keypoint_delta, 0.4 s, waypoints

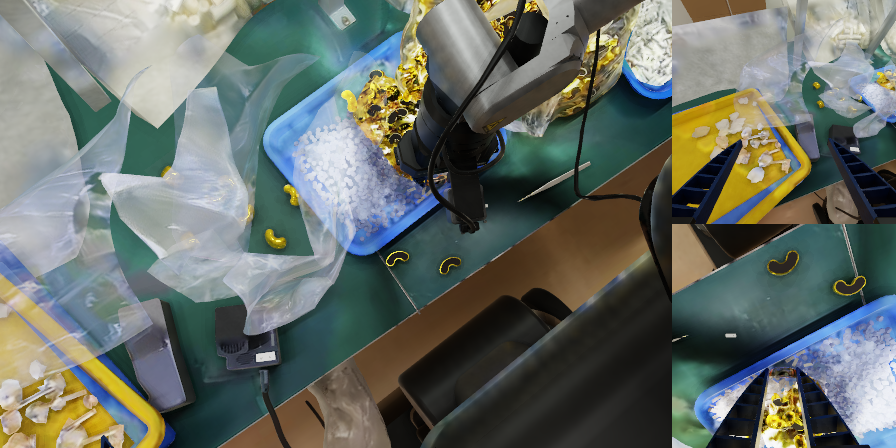R 137 869 247, 2 99 -12, -98 0 -17, 32. L -267 654 -99, -22 57 79, 96 -2 28, 102. Camera 895, 0 98 20, 100 0 0

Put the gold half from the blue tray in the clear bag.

R500456500495500501503500502
